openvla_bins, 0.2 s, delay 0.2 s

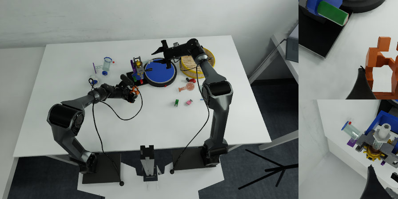R 32 -226 928, -79 7 60, 21 96 17, 34. L -93 -31 983, 52 3 85, 68 60 -43, 41. Camera 924, -1 -46 -89

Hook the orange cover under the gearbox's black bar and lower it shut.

126 135 110 137 129 132 88 130 124 124 119 132 112 69
